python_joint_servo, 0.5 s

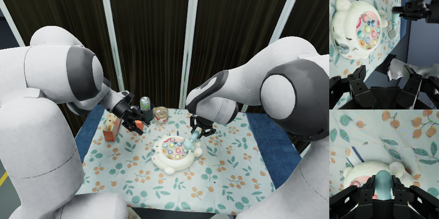R joints 10 6 3 -143 31 152 -25, 466 -112 112, 4 26 -97, -53 -81 -24, 28. L joints 8 16 1 -125 -45 93 7, 422 137 187, -40 -78 -48, -10 -49 87, 68. Camera -134 37 822, 73 1 -68, 3 -100 1
right.servo_j([0.181, 0.106, 0.060, -2.503, 0.532, 2.653, -0.441])
right.gripper.move(0.028)
left.servo_j([0.141, 0.281, 0.010, -2.180, -0.788, 1.622, 0.114])
left.gripper.move(0.068)

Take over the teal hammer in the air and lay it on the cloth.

right.servo_j([0.128, 0.066, -0.016, -2.548, 0.346, 2.602, -0.418])
right.gripper.move(0.000)
left.servo_j([0.167, 0.294, 0.027, -2.116, -0.755, 1.544, 0.101])
